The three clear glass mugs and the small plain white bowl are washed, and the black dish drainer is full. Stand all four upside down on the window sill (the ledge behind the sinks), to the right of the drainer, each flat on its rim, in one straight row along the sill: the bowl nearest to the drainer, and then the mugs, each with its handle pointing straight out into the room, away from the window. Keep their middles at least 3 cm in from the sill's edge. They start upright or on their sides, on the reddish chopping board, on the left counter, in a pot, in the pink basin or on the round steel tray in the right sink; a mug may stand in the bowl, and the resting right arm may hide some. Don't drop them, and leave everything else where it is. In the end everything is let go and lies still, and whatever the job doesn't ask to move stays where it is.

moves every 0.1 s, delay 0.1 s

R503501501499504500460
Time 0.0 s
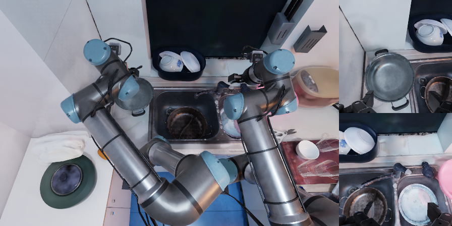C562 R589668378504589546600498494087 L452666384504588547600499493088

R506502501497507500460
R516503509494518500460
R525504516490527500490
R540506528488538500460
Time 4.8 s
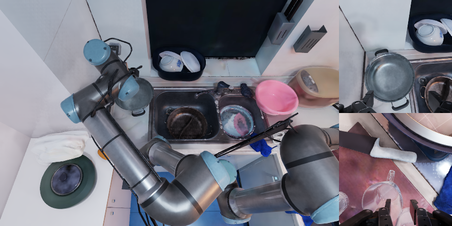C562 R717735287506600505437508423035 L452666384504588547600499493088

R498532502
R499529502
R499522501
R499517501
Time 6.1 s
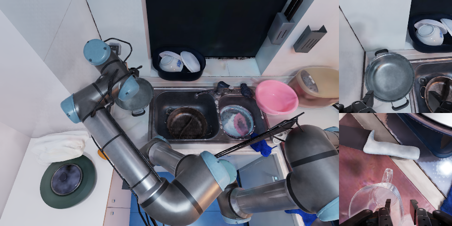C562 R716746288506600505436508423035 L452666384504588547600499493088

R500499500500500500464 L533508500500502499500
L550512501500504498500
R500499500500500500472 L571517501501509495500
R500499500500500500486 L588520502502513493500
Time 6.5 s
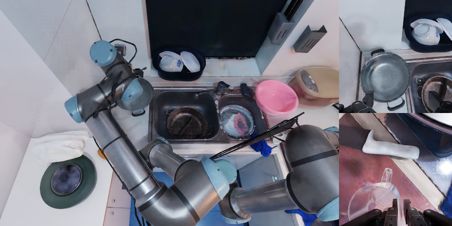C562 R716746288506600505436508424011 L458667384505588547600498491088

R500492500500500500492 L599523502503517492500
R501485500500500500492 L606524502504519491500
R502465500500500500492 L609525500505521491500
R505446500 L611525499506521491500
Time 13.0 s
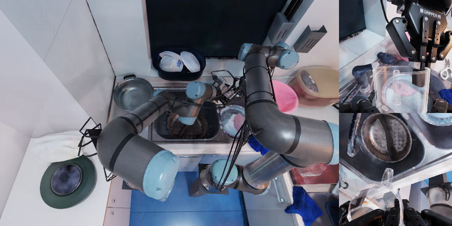C562 R588699377441572462571524434008 L581704383565567536556490418076

L500499500500500500460
L500499500500500500460
hold
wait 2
R500500500500500500540
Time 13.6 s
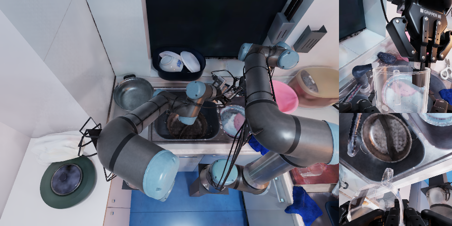C562 R588699377441572462571524434008 L581704383565567535556490418076

R500500500500500500540
R500500500500500500540
R500500500500500500540
R504495503500500500540 L499499499
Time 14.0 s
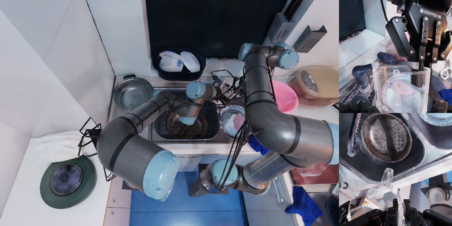C562 R588699377441572462571524434020 L581704383565567535556490418076

R508490506500500500540
R520475514500500500540 L500499499
R530462521500499500540 L500500500
R530461526505488504537 L502501502504502501490
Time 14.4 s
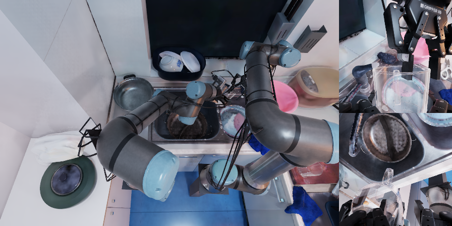C562 R591695379441572462571524434059 L581703383565567536556490418076

R526464529509477507528 L503501504507504502490
R515476531514464511514 L506501507517509505490
R505486533518455514500 L507501509525514508490
R496495536520449516500 L508502510535519512490
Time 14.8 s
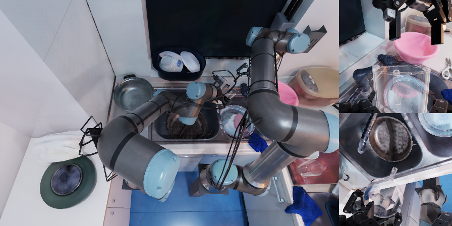C562 R597687386446572457581533452087 L582703384565565538552498415076

R490500539521446517500 L509501511543523515490
R486504541522445518500 L508501510549526516490
R483506543522444518500 L508501510552527517490
R482507541521448518500 L507501509554528517490
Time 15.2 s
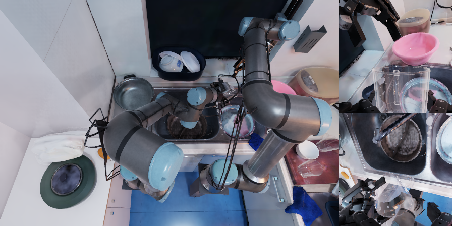C562 R595687394456574449588547492087 L584703387567558546536529411076

R483507540519451517500 L507501508554529517490
R486506532515461514500 L506500507555529517490
R489505526512469511500 L506500507555529517490
R493503517508480507500 L507500507555528517490
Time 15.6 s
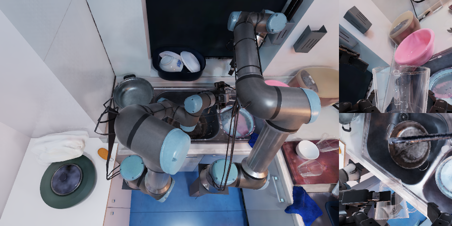C562 R592689403467578446575556535087 L587703389573543553510570429076

R496502511505488504500 L507501507555528517490
R498501506503493502500 L508502507555528517490
R499501503501497501500 L509502508555528516490
R499501502 L510501510552527515490
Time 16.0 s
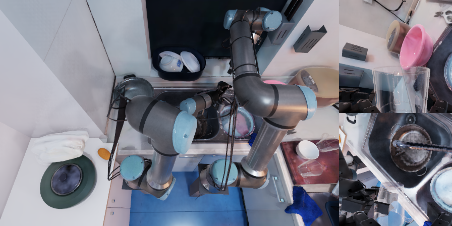C562 R590689406471579446567557547087 L589703391582528550487594468076

L511502511549525514490
L510502510539520511490
L509502510531515508490
L506501507520510505490
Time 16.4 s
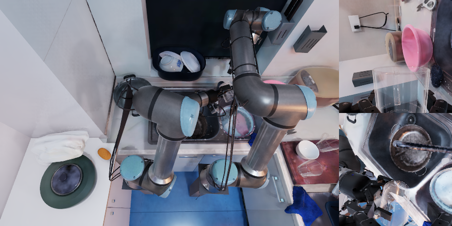C562 R590689407471579446567557548087 L591703393589518542475596511076

L504501505512506503490
L502501502507503502490
L501501501503501501490
hold
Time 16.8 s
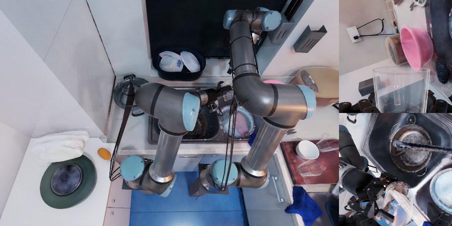C562 R590689407471579446567557548087 L593703394591515538474593525076

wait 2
R500502498
R499505496499499500500
R497512492497498500500
R496518487496498500500
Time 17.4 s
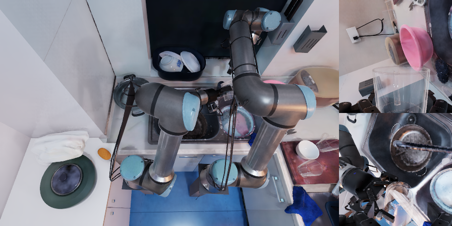C562 R590690406471579446567557548087 L593704395591515538474593526076

R494524483496498500500
R492528479497498500500
R492528478
R491527478
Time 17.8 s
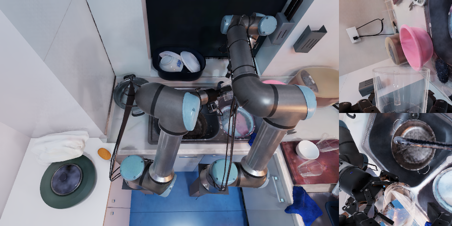C562 R588696402472577443566559547087 L593704395591515538474593526076

R492523481
R493520484
R495515488
R497511491
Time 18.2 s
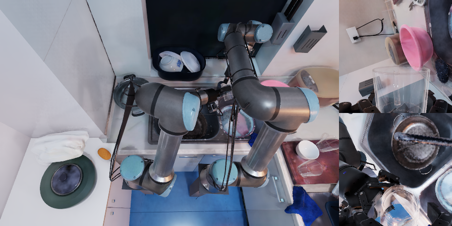C562 R586701399472577442565559547087 L593704395591515538474593526076

R498506494
R499503497
R499501498
hold
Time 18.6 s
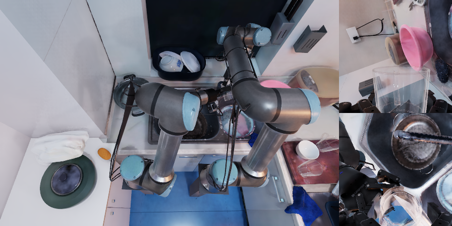C562 R586703397472577442565559547087 L593704395591515538474593526076

hold
R500500500500500500460
R500500500500500500460
R500500500500500500460
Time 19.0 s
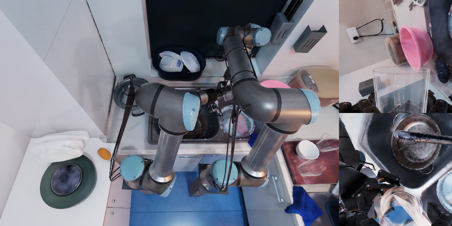C562 R586703397472577442565559547087 L593704394591515538474593526076

hold
R500500500500500500460
R500500500500500500460
R500500500500500500460
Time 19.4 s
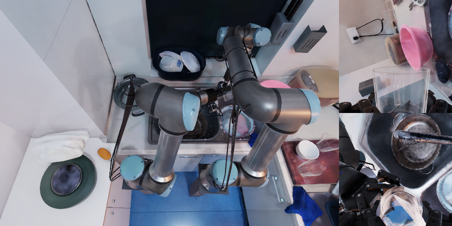C562 R586703397472577442565559547069 L593704394591515538474593526076

R500500500500500500460
hold
hold
L500500500500500500514
L500500500500500500512
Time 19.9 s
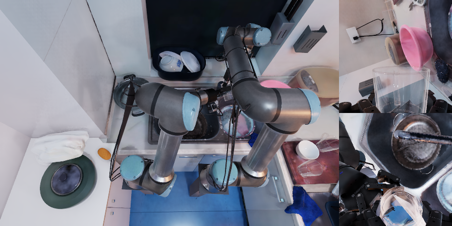C562 R586703397472577442565559547069 L593704394591515538474593526076

L500500500500500500512
L500500500500500500512
R500499500 L495499498500500500508
L490498495
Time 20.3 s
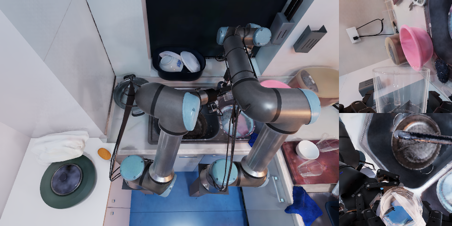C562 R586703397472577442565559547069 L593704394591515538474593526088

L476495489
R500500500 L463493483
R503501504502503498490 L464499476504503504500
R505502508504506497490 L468506470507507509500
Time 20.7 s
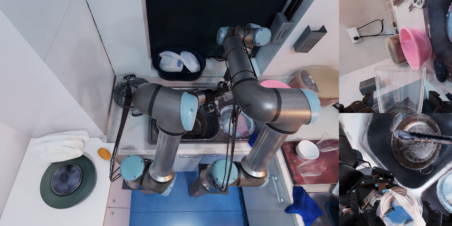C562 R586703397472577442565559547069 L587703392591515538473593526088

R514505521509514494490 L483517464507508508500
R523507532514520491490 L495526460506509506500
R534510548519527488490 L501524465504507502500
R543512560523532485490 L504521472502505499500
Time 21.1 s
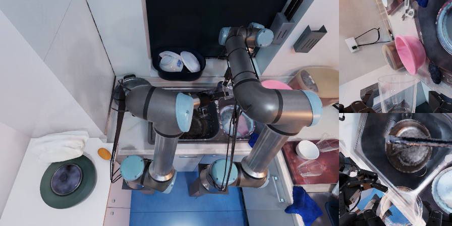C562 R589704402471583452574552543069 L582707384592519533470589533088

R551514570525535484490 L504514481500503498500
R556516575526537483490 L503509488
R560517578527537483490 L502505494
R561517579527537483490 L501503497
